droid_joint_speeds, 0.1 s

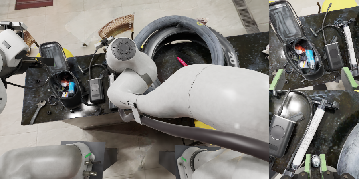R joints 27 1 19 -135 -6 157 17, 408 114 206, 26 22 -94, 59 -81 -3, 18. L joints 5 -63 6 -161 0 126 10, 346 360 379, 46 -1 -89, 2 -100 2, 91. Camera 67 -5 907, 33 3 -94, 4 -100 -1

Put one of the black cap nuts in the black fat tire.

[-0.21, 0.01, -0.29, 0.17, 0.19, -0.37, -0.39, 1.00, 0.00, 0.00, 0.00, 0.00, 0.00, 0.00, 0.00, 0.00]
